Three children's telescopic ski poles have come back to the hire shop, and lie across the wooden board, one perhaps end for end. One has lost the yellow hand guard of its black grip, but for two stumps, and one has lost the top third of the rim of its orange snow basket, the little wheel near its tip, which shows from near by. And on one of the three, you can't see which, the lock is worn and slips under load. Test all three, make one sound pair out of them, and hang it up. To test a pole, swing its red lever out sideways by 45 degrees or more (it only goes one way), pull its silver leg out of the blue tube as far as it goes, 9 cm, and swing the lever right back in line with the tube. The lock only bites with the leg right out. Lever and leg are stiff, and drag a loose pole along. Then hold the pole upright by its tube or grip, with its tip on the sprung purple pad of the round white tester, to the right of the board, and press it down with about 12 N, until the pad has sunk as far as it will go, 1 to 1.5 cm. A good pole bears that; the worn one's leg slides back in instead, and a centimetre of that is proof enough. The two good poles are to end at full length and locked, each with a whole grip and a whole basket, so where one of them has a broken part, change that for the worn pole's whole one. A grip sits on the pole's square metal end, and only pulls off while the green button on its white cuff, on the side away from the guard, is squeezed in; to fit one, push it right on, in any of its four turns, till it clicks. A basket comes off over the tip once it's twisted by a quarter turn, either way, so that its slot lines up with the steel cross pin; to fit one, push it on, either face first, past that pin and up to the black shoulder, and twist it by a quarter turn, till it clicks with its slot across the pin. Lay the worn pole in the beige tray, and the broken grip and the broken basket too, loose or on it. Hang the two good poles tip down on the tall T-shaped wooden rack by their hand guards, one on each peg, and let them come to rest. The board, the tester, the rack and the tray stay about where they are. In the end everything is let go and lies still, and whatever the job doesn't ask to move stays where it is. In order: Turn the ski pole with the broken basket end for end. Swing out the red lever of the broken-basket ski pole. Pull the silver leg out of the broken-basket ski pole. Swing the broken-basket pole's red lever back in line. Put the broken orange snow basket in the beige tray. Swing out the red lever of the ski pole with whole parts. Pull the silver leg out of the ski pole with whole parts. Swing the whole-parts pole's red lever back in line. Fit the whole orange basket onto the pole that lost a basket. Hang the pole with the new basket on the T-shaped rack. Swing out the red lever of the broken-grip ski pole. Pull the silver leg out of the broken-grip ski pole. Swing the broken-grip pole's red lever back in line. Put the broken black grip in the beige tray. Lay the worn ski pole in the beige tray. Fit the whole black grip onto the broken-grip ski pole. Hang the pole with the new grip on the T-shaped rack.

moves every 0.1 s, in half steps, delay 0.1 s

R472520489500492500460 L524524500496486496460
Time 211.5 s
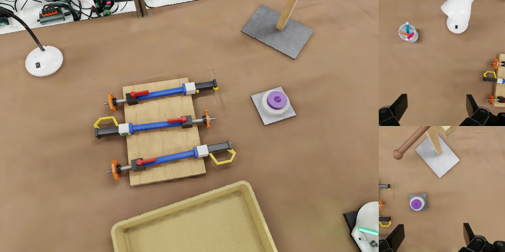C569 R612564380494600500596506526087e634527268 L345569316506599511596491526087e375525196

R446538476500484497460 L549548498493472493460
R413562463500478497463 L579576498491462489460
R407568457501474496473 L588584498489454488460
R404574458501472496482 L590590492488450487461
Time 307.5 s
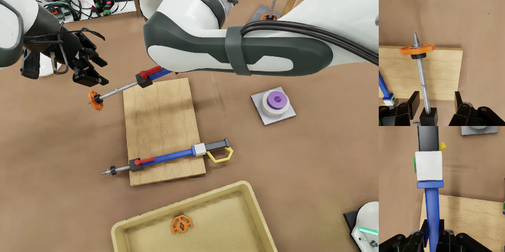C569 R495639350513598513532509406018e587552278 L441644343538592507479501598056e391540229

R596412494523486462490 L490502505
R597414493525486463490 L490502505
R604418494526486462490 L495502503
R607420494525484460490
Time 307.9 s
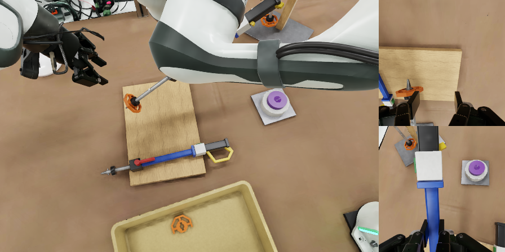C569 R514621349536588532545514412018e593542269 L440644344537592508478500598056e391540229

R609420492526484459490
R606422492526484459490
R611426492527484457490
R613430493529484456490
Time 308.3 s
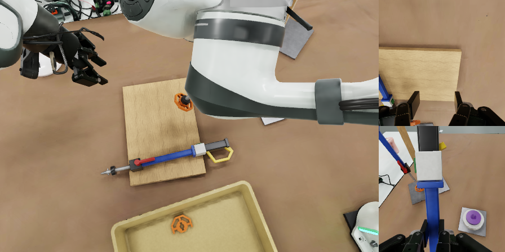C569 R536604348555566551559513420018e603534260 L440644344537592508478500598056e391540229

R613444493529482456490
R610456493529482459490
R602480494525484463490
R593492494523486465490
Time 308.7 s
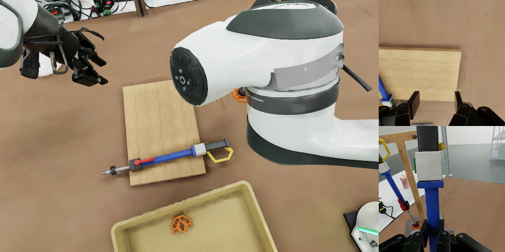C569 R559594347563536569571508430018e615528253 L440644344537592508478500598056e391540229

R572506494520488472490
R555510495517490478490
R532524497509494487490
R520536499507498493490
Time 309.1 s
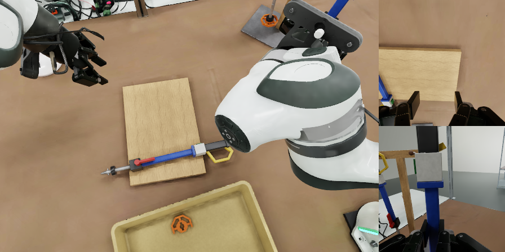C569 R572596346563515577577502437018e622526251 L440644344537592508478500598056e391540229

R507544501
R503542503
R501530501
R501522499
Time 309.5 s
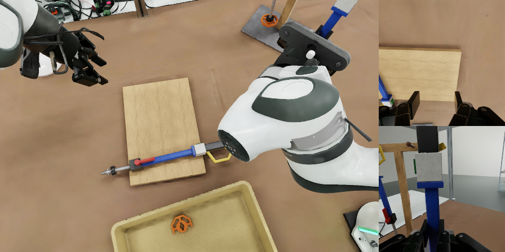C569 R574605346563513577578501437018e618527252 L440644344537592508478500598056e391540229

R501522499
R503528500
R501530501
R501528501
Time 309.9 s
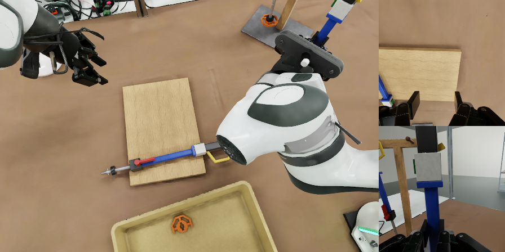C569 R574609346563512577578501437018e615527253 L440644344537592508478500598056e391540229

R500522500
R501522499
R501522499
R503522500
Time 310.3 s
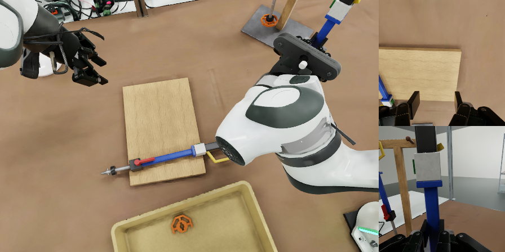C569 R574610346563510577577502437018e615528253 L440644344537592508478500598056e391540229

R501522499
R501522499
R501522499
R501522499
R501490499
R501458499
R496430499496500504490
R489422498495502506490
R473442500492506509490
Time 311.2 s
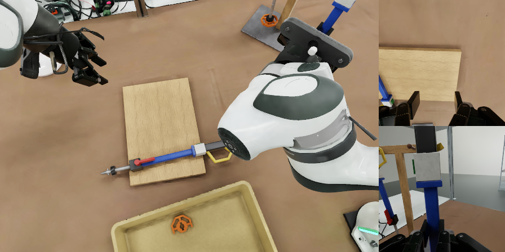C569 R573601347562514577578503437018e619526252 L440644344537593508478500598056e391540229

R462462501490508515490
R436484502484510524490
R421494505479512530490
R404514506477514535490
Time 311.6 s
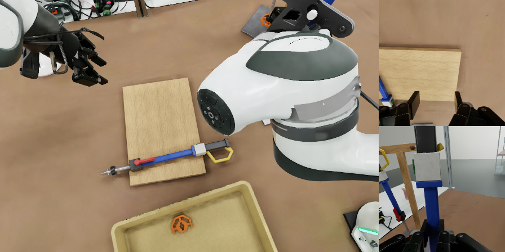C569 R562594347563531572573508432018e618527252 L440644344537593508478500598056e391540229

R400528507475516537490
R396550506473516540490
R394556508473518540490
R396564506473518540490
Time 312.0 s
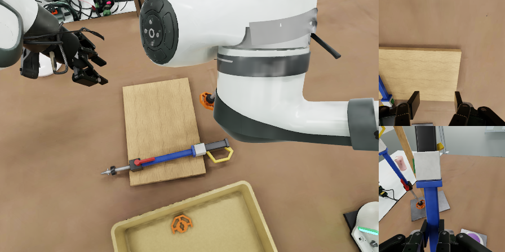C569 R541602348557560556562514423018e606532259 L440644344537593508478500598056e391540229

R397570505474516538490
R400574505475514540490
R401572506477514538490
R403574504475516537490
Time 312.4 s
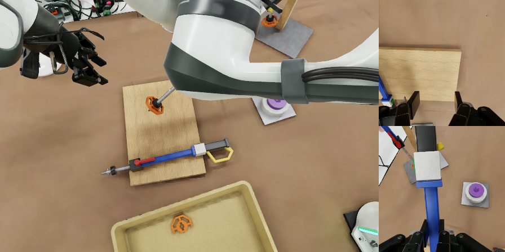C569 R519618349540584537548515414018e595540268 L440644344537593508478500598056e391540229

R403576504475516537490
R405582504477514535490
R410582505478512534490
R418590502479512532490
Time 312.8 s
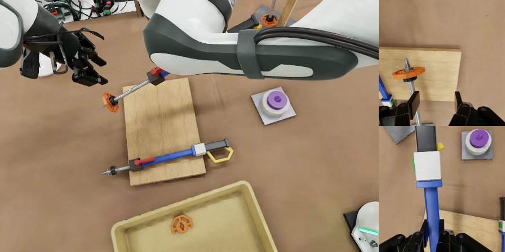C569 R499635350519597518534510407018e588550277 L440644344537593508478500598056e391540229

R422596503482510529490
R434602503483510525490 L513522503500500503488
R435602501484508524490 L529544507499500504488
R446604503487506521490 L545568513499500504490
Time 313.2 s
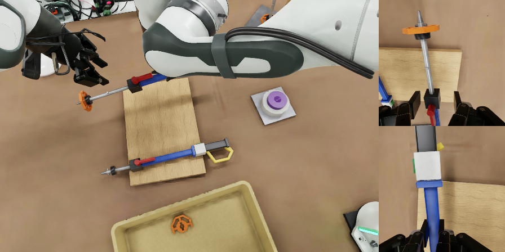C569 R483657351500600504525504403018e583562285 L441646344536593508478500598049e392542230

R455602503488506519490 L546572517
R472590499492504512490 L538560515
R483576498498502506490 L532548512500500503500
R494548498 L523532507
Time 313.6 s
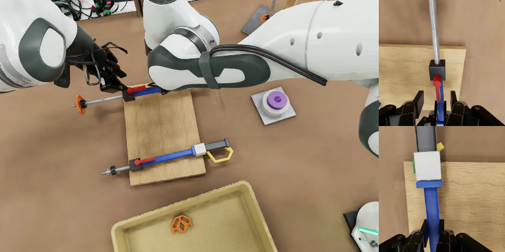C569 R476679352489599498521500402018e579573290 L450661346534594507479501598044e396549237

R496532499 L516524506
R499512501 L504510504
hold
L501496501
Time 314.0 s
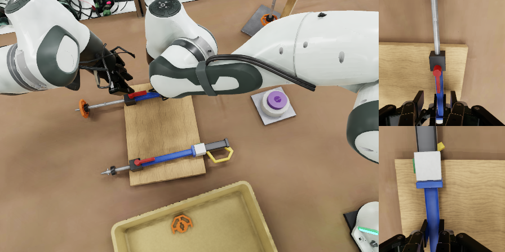C569 R475685351488599498521500402018e577577291 L453665347533594507479500598044e398552239

hold
hold
R501500499500498500535 L508524499
R501500499500498500535 L518548500500498500500
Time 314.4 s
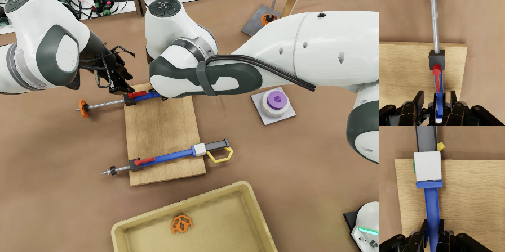C569 R475685351488599498521500402018e578577291 L453665347533594507479501598044e399553240

R526500504497500503535 L527568503
R550502510498500506527 L529564507
R575502515498500509518 L522552509
R579502511498500509509 L519550509
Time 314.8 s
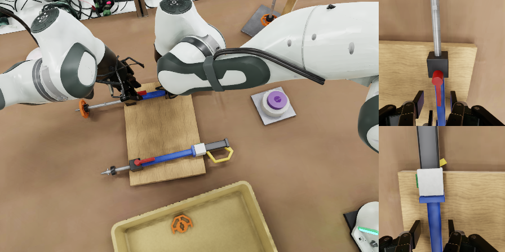C569 R482685354486599497521500402049e581572292 L458678347533594507478501598044e401558244

R567502506499500507500 L516540506
R558502506499498507500 L513530506
R541502502500498506500 L506512505501498499460
R531502501499500504500 L504504504501498499460
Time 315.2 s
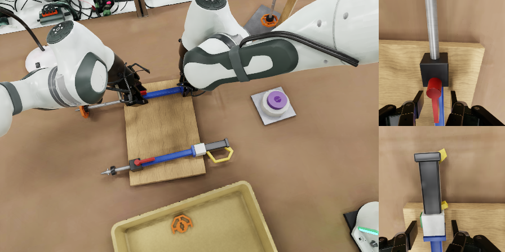C569 R495685356481598496521500402054e589563294 L460685348533594507478500597043e403563247

R514500496499500501460 L503502503500500500460
R505500497499498501460 L503502500500500500469
R503500497500498500460 L500500500500500500479
R503500497500500500460 L500502500500500500481
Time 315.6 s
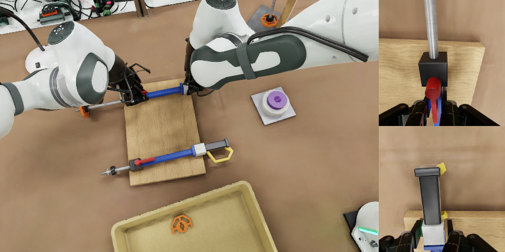C569 R498685357480598496521500402037e591561294 L461686348533594507477500597019e404564247

R502502494500500500467 L500502500500500500481
R501502496500500500469 L500502500500500500481
R521502500500498500469
R540502503500498500469
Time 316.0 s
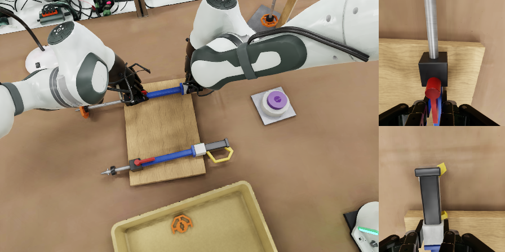C569 R498685357480598496521500402031e592561294 L461686348533594507477500597019e404564247

R557502508
R565502515 L487502502
R549500514 L482502502
R521498503 L493502499
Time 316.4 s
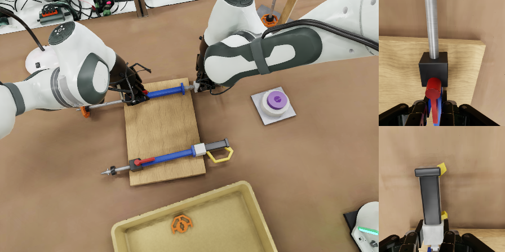C569 R508685359480598496521500402031e596557295 L461686348534594508477500597019e404564247

R507498498
R506498500
hold
hold
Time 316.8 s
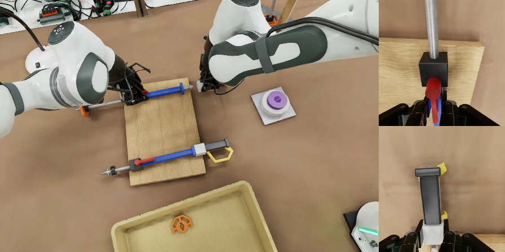C569 R510685359480598496521500402031e597556295 L461686348534594508477500597018e403564247

hold
hold
R500462500 L499500499500500500525
R500428500 L497500497500500500525
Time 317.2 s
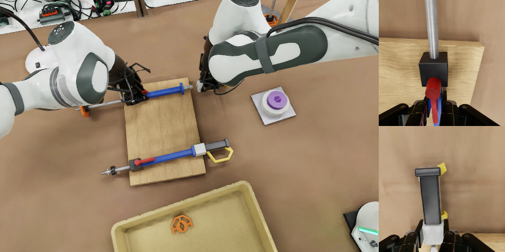C569 R510685359480598496521501402031e597555294 L461686348533594508477500597018e403564247

R502404489 L497498497500500500525
R504410480499498499490 L501492501500500500517
R505440461499492499490 L493460499500500500507
R505458449499490499490 L481436497
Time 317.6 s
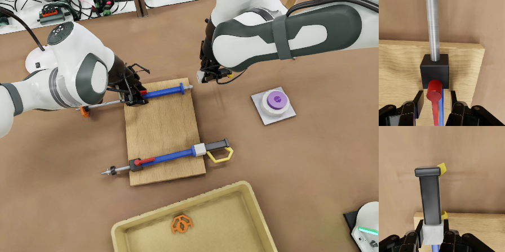C569 R510667356480598496523501403031e602547288 L460685348533594508477500597044e403563246

R508480424500486500490 L471412490
R510490410500482500490 L469412486
R512498387500478500490 L479436479
R511498376500474500490 L490454469
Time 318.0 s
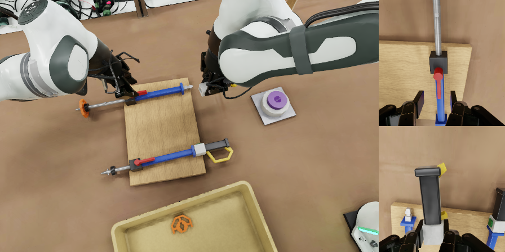C569 R512662340481598493535500406031e606539280 L455669346533594508477500597044e400553240

R512498369501474501490 L501476453
R512500369500474503490 L508482446
R514500370499474501490 L515492417
R512500372500474500490 L519498397
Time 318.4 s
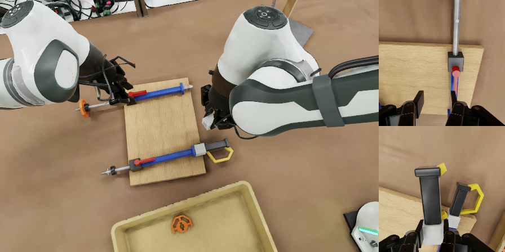C569 R514662312483598489553500415031e610532268 L455664336533594507478501597044e398545232

R511498373501474501490 L524500380
R511498370501476501490 L524498380
R514498370500476500490 L522498385
R512498372500474500490 L519498391
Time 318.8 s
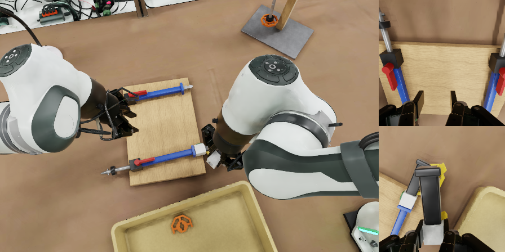C569 R517662284485598486569500428031e615528257 L459664312533594507478501597044e397536219

R511498373499474501490 L517498411
R510498375499474501490 L515498425
R509502388500478500490 L511498451
R507506402501482501490 L508498464
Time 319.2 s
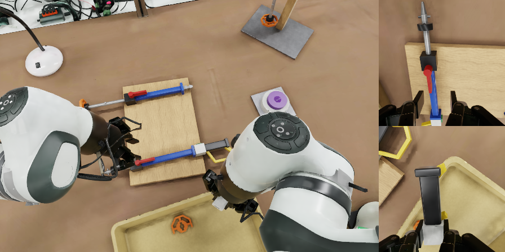C569 R519662257488598483582500443031e618526248 L462665294533594507477500597044e396531209

R504524432501486501490 L505496486
R503536452500490500490 L503496497
R498560475 L504496504
R495576488 L503496503
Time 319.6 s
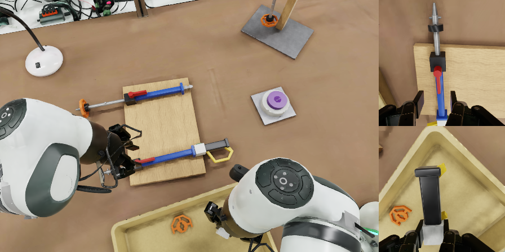C569 R521666244490598482587500451031e617526245 L463665290533594507477500597044e396530207

R496586496
R496584499
R494562500
R493542499
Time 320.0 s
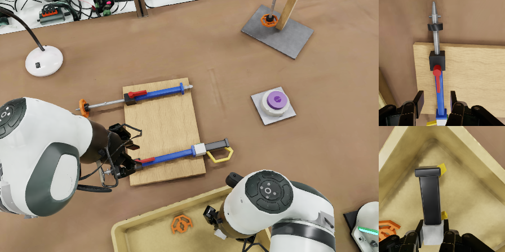C569 R522685242490598482587499451031e603532255 L463664290533594508477500597044e396530207

R494516500
R494504500
R496500499
hold
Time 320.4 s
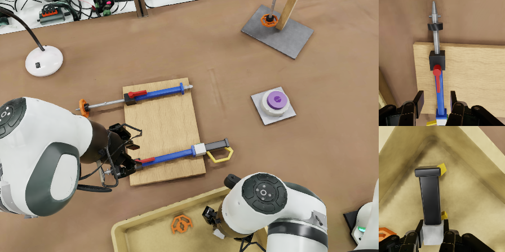C569 R521688242490598482587500451031e599535258 L463664290533594508477500597044e396530207

hold
hold
hold
R499500501500498500523 L510526501500498500500
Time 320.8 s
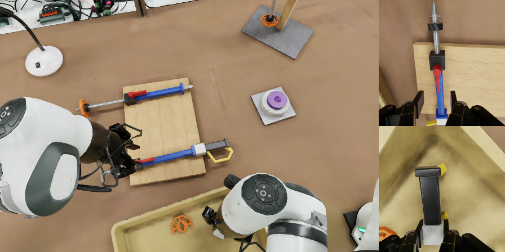C569 R521688242490598482587500451031e599535258 L463664290533594508477500597044e396530208

R500500500500498500523 L520550502500496500500
R500498500500498500523 L526570507
R500496500500500500516 L526566510
R500464500500500500507 L522554509
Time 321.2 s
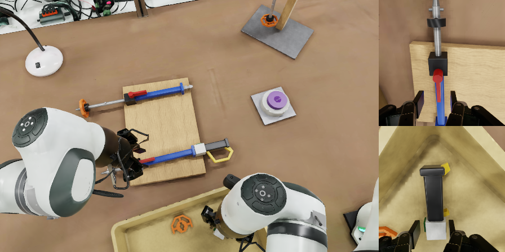C569 R521688242490598482587500451050e600534257 L466674291533594508475501597044e400534214

R501430501 L520552507
R504400501 L516542506
R507400501 L513532506
R502424515497506500500 L507516504501498499460
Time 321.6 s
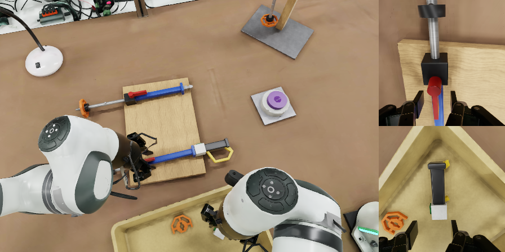C569 R520673243490598483587500451053e610529251 L470684291533594508475501597044e404539222

R499444528497512500500 L503508503500498500460
R494472549500518500500 L499504501500500500460
R494484558500522500500 L500502503501500501469
R491496586500532500500 L501502501501500501479
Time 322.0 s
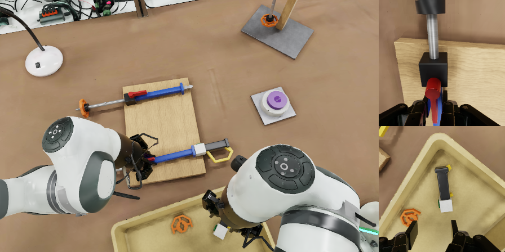C569 R519663250488598483581500442053e618526246 L471685292533594508475501597019e405540223

R486504606500540500500 L500502500501500501481
R482510620500542500500 L500502500500500500481
R479512620500544500500 L500502500500500500481
R480506619501544499500
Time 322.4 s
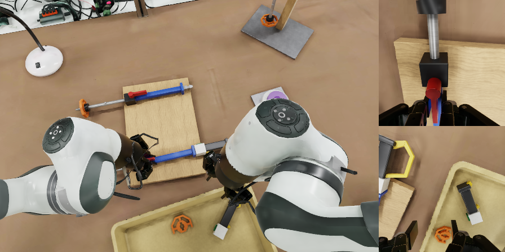C569 R516664273483598487560500420053e616527252 L471685292533594508475500597018e405540223

R481506614501542499500
R483506595500536500500
R486506579501530501500
R490504550501520501500
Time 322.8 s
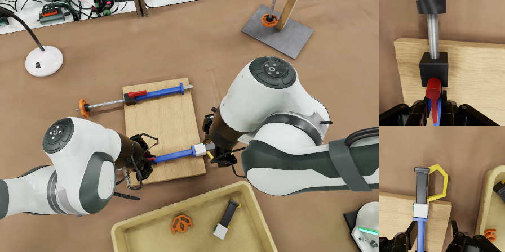C569 R513665296480598493533499406053e612530261 L471685292533594508475500597018e405540223

R492502536501514499500
R495502517500506500500
R498500506
R501500496
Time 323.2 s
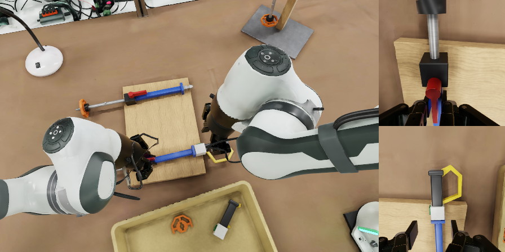C569 R512666302480598495525500403053e610531264 L471685292533594508475500597018e405540223

hold
hold
hold
hold
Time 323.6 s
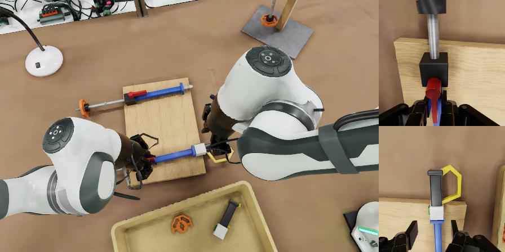C569 R512666302480598495525500403053e610531264 L471685292533594508475500597018e405540223

hold
hold
R494532498
R488564495
R481586497
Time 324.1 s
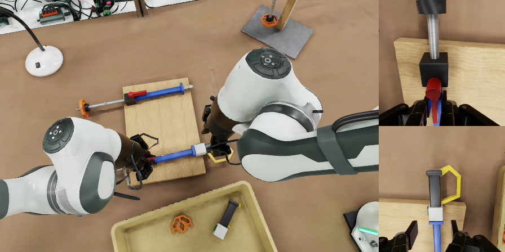C569 R511669301480598495525500403053e608533266 L471685292533594508475500597018e405540223

R480578501
R485552502
R489538501
R493522502501500499460
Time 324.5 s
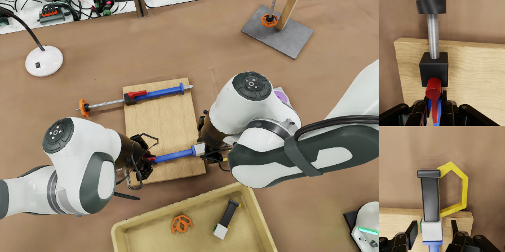C569 R509682300480598494525500403053e600539272 L471685292533594508475500597018e405540223

R496510504501500499460
R497502503500500500460
R500502500500500500460
R501502496499500499468
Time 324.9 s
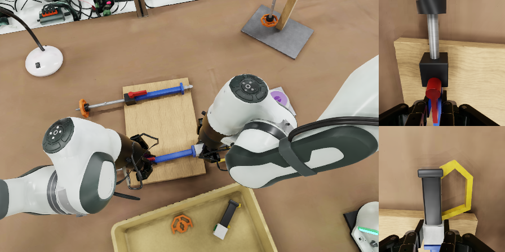C569 R508685301480598495525500403031e598540273 L471685292533594508475500597018e405540223

R501502499499500499469
R521502503499500499469
R540502509
R557502514
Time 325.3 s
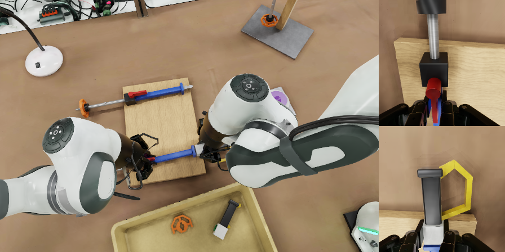C569 R510685301480598494525500403031e599540274 L471685292533594508475500597018e405540223

R556502512
R540500509
R529496510
R513496506
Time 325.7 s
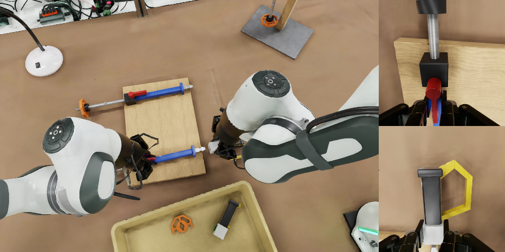C569 R520686304480598494525499403031e604537274 L471685292533594508475500597018e405540223

R503496503
hold
hold
R500498503
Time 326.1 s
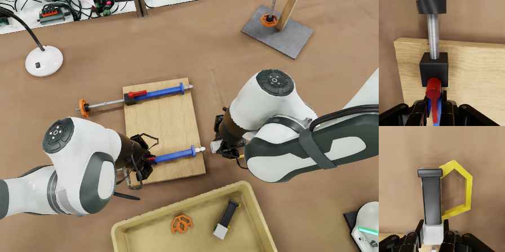C569 R521685304480598494526499403031e605537274 L471685292533594508475500597018e405540222

R500498503
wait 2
L500466500
L500430500
L502396494
L501392487
L507424471499504501490
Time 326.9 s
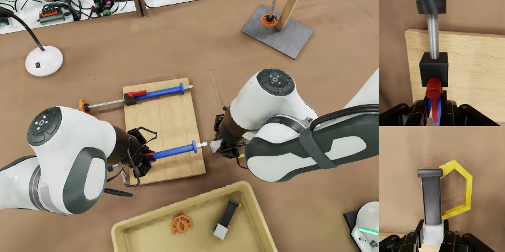C569 R521685304480598494525500403031e605537274 L471671292534594509475500597018e402534214

L515446462
L526470443500506500490
L533478430500510500490
L544488405500512500490
